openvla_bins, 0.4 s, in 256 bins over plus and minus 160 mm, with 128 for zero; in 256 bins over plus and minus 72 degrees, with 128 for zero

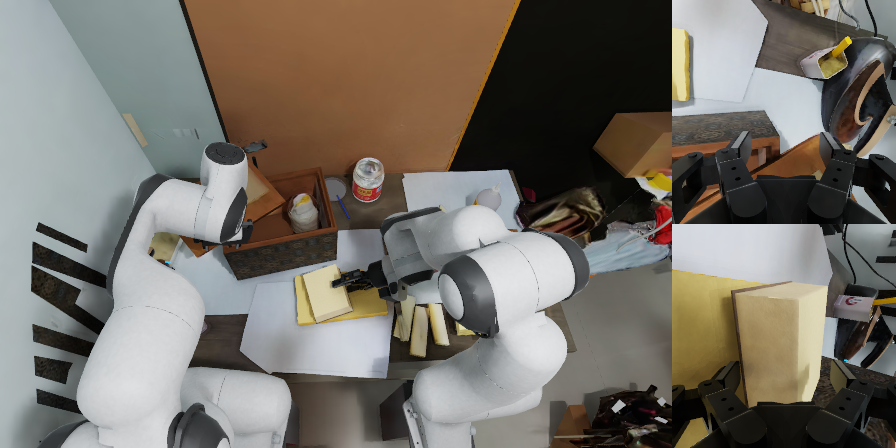R 19 188 1134, -84 35 42, -52 -29 -80, 83. L -283 50 940, -26 54 80, -94 4 -34, 62. Camera 1165, 1 -51 -86

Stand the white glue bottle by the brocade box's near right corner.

132 126 128 128 128 128 247 128 128 128 128 128 128 187
